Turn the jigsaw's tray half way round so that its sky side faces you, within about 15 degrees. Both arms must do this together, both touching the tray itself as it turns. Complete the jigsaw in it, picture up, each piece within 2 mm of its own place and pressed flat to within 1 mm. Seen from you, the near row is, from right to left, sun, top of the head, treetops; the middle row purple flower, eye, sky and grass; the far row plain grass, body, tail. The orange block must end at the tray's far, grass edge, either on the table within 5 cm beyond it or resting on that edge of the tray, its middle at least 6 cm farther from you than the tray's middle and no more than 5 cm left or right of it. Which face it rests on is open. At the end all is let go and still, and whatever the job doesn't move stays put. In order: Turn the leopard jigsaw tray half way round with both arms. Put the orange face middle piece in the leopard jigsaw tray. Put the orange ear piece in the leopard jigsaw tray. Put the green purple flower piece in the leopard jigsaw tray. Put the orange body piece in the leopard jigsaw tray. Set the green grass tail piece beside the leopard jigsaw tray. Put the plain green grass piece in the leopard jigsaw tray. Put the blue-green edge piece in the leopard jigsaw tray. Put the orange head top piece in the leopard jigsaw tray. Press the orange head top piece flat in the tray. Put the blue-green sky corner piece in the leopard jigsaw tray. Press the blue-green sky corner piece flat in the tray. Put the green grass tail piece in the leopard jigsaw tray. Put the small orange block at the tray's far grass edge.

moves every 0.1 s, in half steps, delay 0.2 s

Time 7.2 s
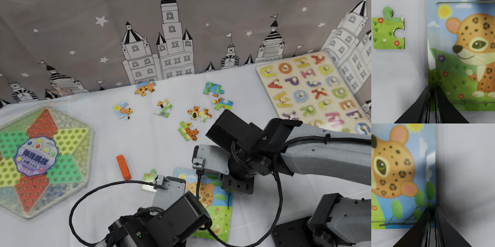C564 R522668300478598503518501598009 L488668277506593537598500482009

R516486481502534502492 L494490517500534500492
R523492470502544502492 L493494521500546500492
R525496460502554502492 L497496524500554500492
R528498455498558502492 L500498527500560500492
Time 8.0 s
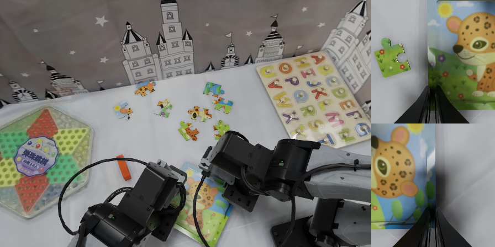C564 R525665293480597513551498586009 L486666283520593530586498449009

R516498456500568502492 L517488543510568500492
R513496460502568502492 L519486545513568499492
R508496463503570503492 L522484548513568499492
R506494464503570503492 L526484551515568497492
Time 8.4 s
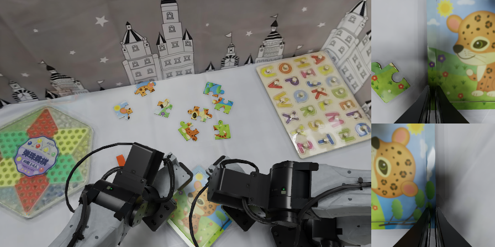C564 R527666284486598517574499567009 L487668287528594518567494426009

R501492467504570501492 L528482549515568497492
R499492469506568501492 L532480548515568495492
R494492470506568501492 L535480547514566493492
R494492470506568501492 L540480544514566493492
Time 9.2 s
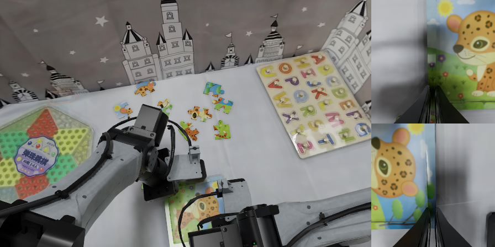C564 R524667271498598522599499513009 L493668295534594499513494401009

R509510504506516499492 L523500517510516490492
R513512507507512497492 L521504515508510492492
R514510509507510497492 L521504515508508492492
R518508512507506495492 L519504515506506491491
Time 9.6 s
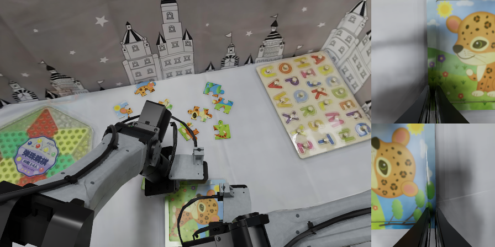C564 R523668269499598522600500504009 L494669296534594497504495400009

R518508512507506495514 L519504516506504491514
R518506512507506495507 L519504515506504491506
R518506512507504495500 L519504515506504491500
R520504513507502495500 L517502508502504492500
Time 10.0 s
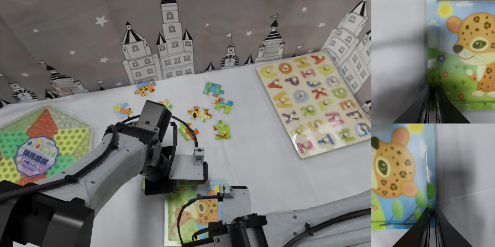C564 R522668269499598522600501501014 L494669297535594498502496400015

R520504513507500495500 L514502509503504495500
R516502510505500495500 L515502507503504495500
R511500506 L514502509503504495500
R509498504503498497511 L512502509503502495511
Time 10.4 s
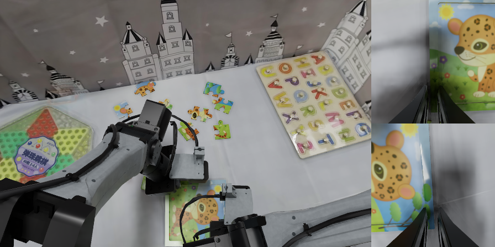C564 R523669270500597524600500499016 L494669297536593498502497400015

R509498504501498496511 L512502509503502495511
R506478501500498498506 L513482507503504495507
R500460500 L512464503
R501442504500490500500 L505446497501494496500
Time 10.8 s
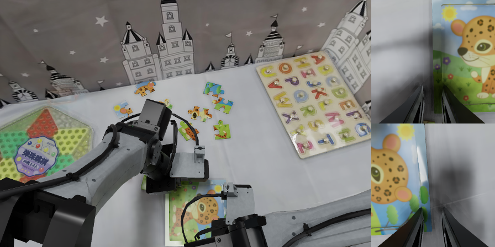C564 R525669271501597525600499499026 L495669298536593499502498400026

R498432510500482502500 L501430496503484497500
R506450530503454503500 L488438481504458499500
R516470547506430499500 L476454470503432503500
R517488563510406500500 L466476451498408508500
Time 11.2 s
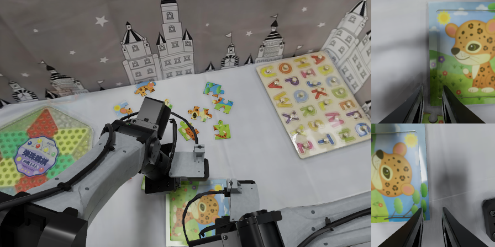C564 R526662271499597525600500504026 L494664297536593500505498400026

R514498569513388499500 L465490445494392509500
R492498566512376503500 L472490449496382509500
R472494561511368506500 L476490452496374509500
R451494553508360510500 L484490451494370507500
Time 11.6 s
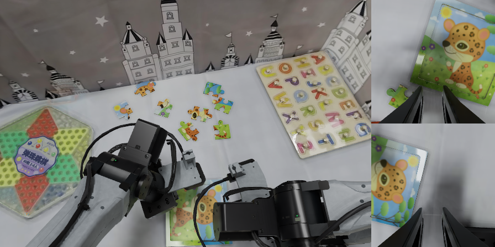C564 R532660282490596527592499539026 L490661288530595512543498410026

R439494552505354513500 L487492450494364507500
R423502551504350519500 L492502451495364505500
R411510550503348523500 L497512450497364505500
R409516539503366525500 L496518464499384504500
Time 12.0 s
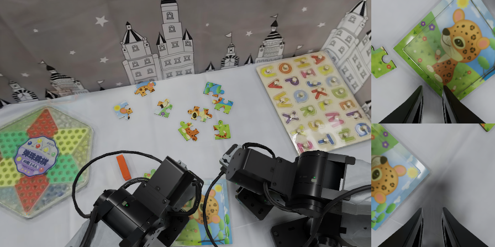C564 R532661291482596521568497573026 L491661278517597519578498437026

R409512531503388531500 L497524477502402502500
R415490522508422537500 L493512496508430500500
R422470518510450537500 L494502509511454496500
R435466514510470531500 L498492516511472494500
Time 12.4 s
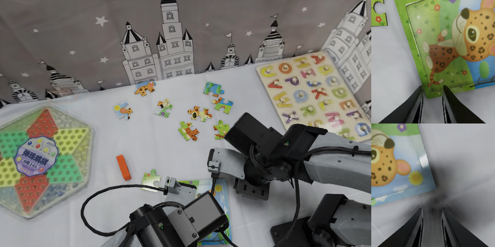C564 R529668297477597501518503598026 L492665269501598518599502484026

R446470513505482526500 L501490515511484496500
R452472512503488523500 L501490515511490496500
R457474511502490521500 L501490515511494498500
R463478508500492518500 L501490513509496498500
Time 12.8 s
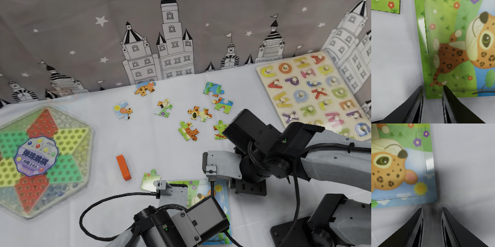C564 R525667297470596500504501600026 L491666269498598519600502498026

R477488503499496512500 L502494509507498497500
R490496500 L503496505
L503498503
hold
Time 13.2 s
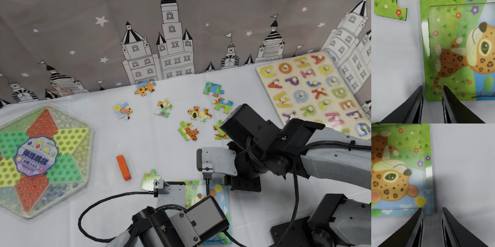C564 R520664298462593500499500600026 L491665270498597523600501501026

hold
hold
R496510499500500498500 L497508495
R490516498500498498500 L492516490500498502500
R484522497500496498500 L489522485500494502500
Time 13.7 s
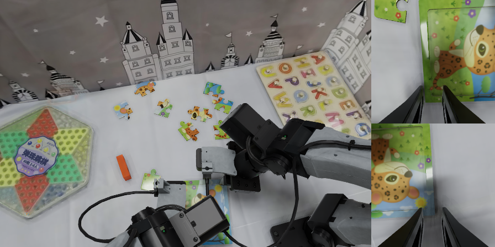C564 R519664298462592499499501600026 L491665271499597524600501501026

R480522496502494500500 L487522485500492500500
R487516495 L492514492500492498500
R493510496 L496506499500494498500
R499512496 L500506502
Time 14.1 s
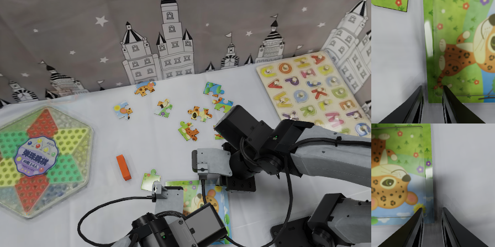C564 R517667299462592498497501600026 L489668268498597523600502502026

R504516493 L500508502
R506520491 L498510500
R509520488 L496510499
R511520488497500493500 L496508499
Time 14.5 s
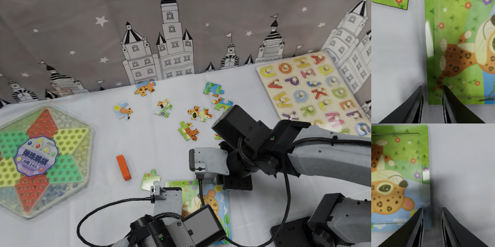C564 R515667300460592499497499600026 L490668268499597524600500504026

R511516488497500495500 L496508499
R511516488497500495500 L497506497
R511512488 L495506497
R511512488 L496504499
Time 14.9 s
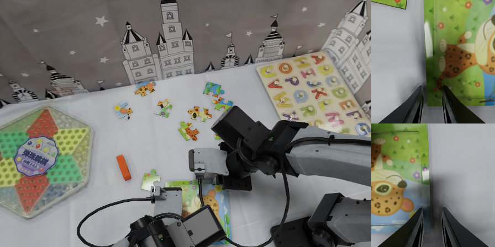C564 R515668300460592499497500600026 L490669269499597524600500504026

R508512490 L496502499
R506506493499500496489 L498502500500500502489
R503502497500500498489 L498500500500500500489
R502500500500502498479 L498500500500500502478
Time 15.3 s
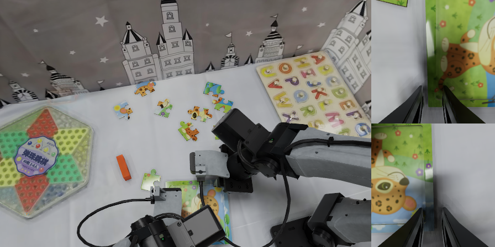C564 R516669298461592498496501600024 L489669268498597524600501504024

R504500501500502498484 L497500497500500502484
R504500501500502498492 L497500497498500502491
R504500501500502498492 L497500497498500502492
R504500501500502498492 L497500497498500502492
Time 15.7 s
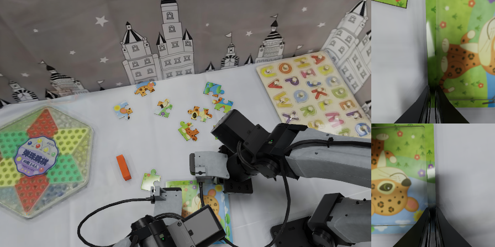C564 R516669298462592498496501600009 L489669269498597524600501504009

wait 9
R500488502 L498488498
R500478502 L498478498
R500474502 L498474498
R499474504 L498476500
R503482505502508500492 L494484507500508498492
R508488502502516500492 L493490513500516498492
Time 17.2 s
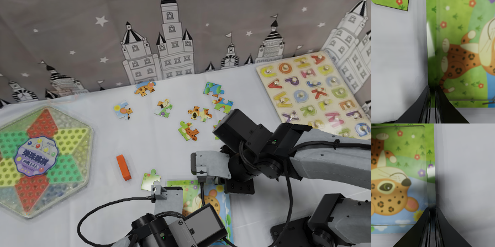C564 R517667297461592498498501600009 L490667268498597523600502503009

R516492500502530500492 L490494526500530498492
R528496492500540498492 L488498534500542500492
R533500489500550498492 L491500541500552500492
R536502485498556498492 L492502547502558500492
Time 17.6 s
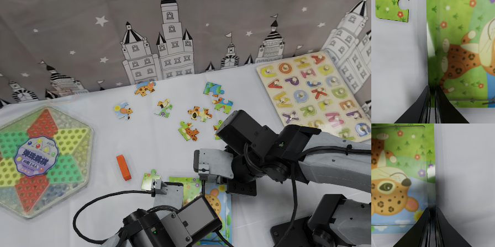C564 R519665297461592502507500600009 L489665271500597523600501493009

R534504483498560498492 L495502550502562498492
R535504481497562497492 L500502555502564498492
R533504481497564497492 L504500558504566499492
R531504480497564497492 L507498563508566500492
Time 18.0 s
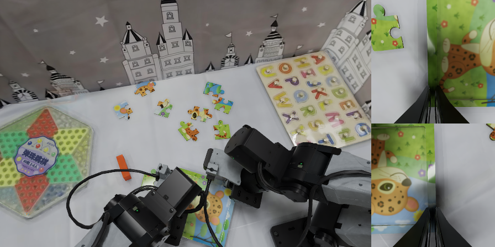C564 R523665295463592513530499595009 L487665277507598520596499471009

R527502479498566498492 L510496566510566500492
R525500481500566498492 L514496569511566498492
R522500482500568498492 L519494572513568499492
R520498484502568500492 L522492577515568497492
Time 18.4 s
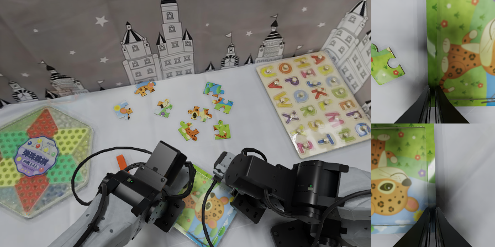C564 R527665290470593522560500580009 L488666284514598512580496440009

R516496485502568498492 L528490578515568495492
R511492488504570499492 L532488579516568493492
R506490489504570499492 L534488577516566491492
R503492486504568499492 L537488574516566491492
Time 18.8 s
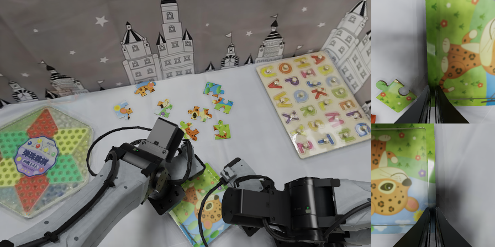C564 R529666285477593530582501558009 L490667291517598505558495419009

R502496490504560501492 L537492564514558491492
R504504493504552499492 L537496555514550491492
R504508499504536499492 L530502541512534490492
R506510501504526499492 L524506530512524490492
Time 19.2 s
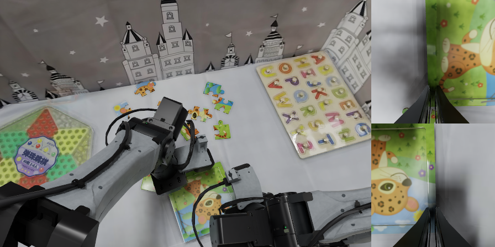C564 R529666282487593535594500534009 L493668299518598501534495406009

R507510506502516498492 L519506525510514490492
R507510508504512499492 L518506522510510490492
R507508508504508499492 L516504520510508492492
R507508508504508499492 L514504520510506492492
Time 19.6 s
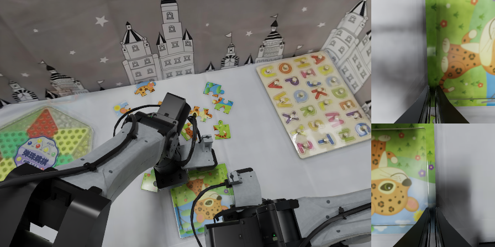C564 R528668281492593536598500522009 L495669301520598500522495403009

R507508508505506497514 L514504520510506492514
R508508510505506497507 L515504518508504492506
R508506510505504497500 L513504517508504492500
R506504510 L513502517508502492500
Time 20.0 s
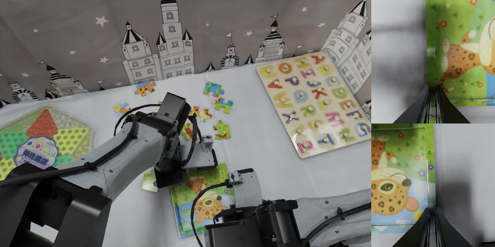C564 R528668281492593537598501519014 L495669302520598500520496402015

R501502506 L511502517508502493500
R501502504 L511502517508500493500
R501502504 L511502515507500495500
R501500504503498497511 L509502514507500495511
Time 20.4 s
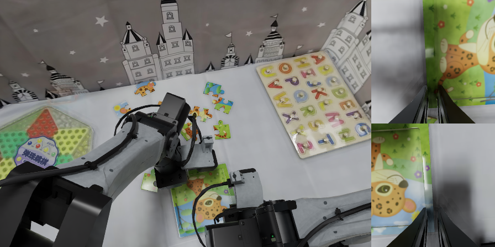C564 R529669281493592537598501517016 L495669302521598500519496402015

R501500504501498496511 L507502514507500495511
R497482503500498498507 L506482510505500497507
R492462500 L505464503
R490442510500500502500 L499446514
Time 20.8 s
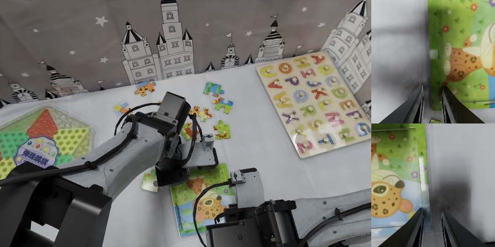C564 R530669282495592538598499517026 L496669303522598502519498402026

R485428521498502502500 L494428525502496498500
R477446558494508499508 L476436562502490498509
R471468586491510496508 L457454585502486500509
R462488608487512495512 L442476606498482502513
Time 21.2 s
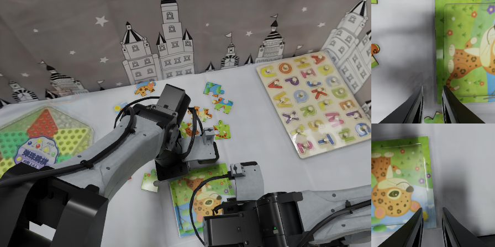C564 R528662285494592538599501513028 L496665306522597503520499402028

R444494613482508498508 L436492613495482503509
R425492617480506506512 L435492619495482503513
R416488621481508510509 L434486623497482503509
R415488623483508513510 L433484625497480503510
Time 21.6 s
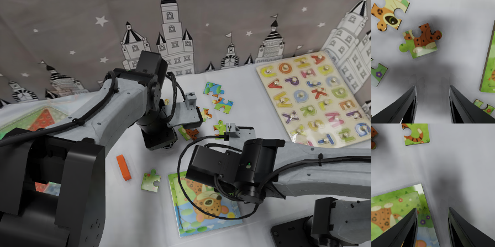C564 R526661304507594534600494495042 L486662325521597506531499405044

R419490623482510515505 L432486620495480505506
R425502619482512515500 L435498610493480505500
R432514612481512512500 L435508600490480506500
R448524579484508509500 L448518568490484506500
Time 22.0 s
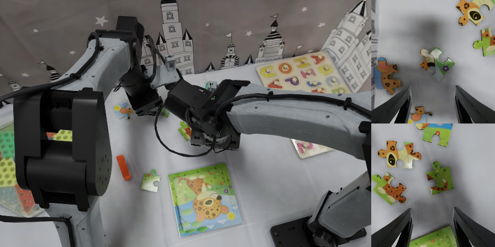C564 R516661326509596527598496483053 L476662350521597510542501409056

R460526551486504509500 L460520540490486506500
R474512515488498508500 L478510507489492506500
R479500503490496508500 L488498497491494504500
R478492499494494509500 L491490494495496503500
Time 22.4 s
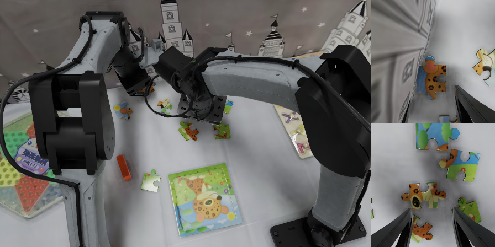C564 R510666340510597522596496474053 L469667363519598510548500412056

R480492498494494507500 L493488494497496503500
R480492498494494507500 L493488494497496503500
R482492498494494507500 L493488494497496503500
R484494498496494507500 L493488496
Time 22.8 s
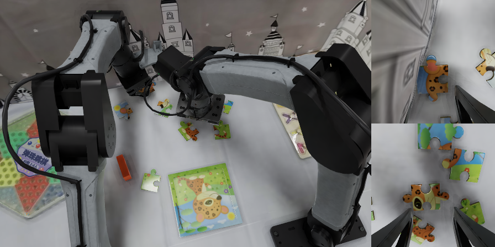C564 R510666341509597520597497474053 L469667363519598508548498412056

R491498496497496503500 L494490501
R497502497 L495492503
L497494503
L498496502
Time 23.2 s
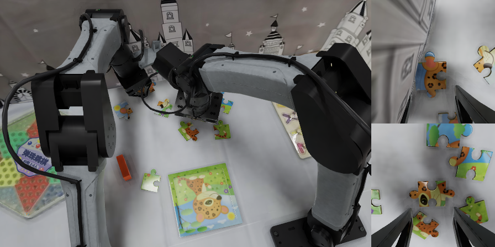C564 R508665340506598519597499476053 L468667363517598507549498413056

hold
hold
R500510502 L499480496500488500500
R500520502 L497460493500478502500
R501526504500502500500 L490460481497450505500
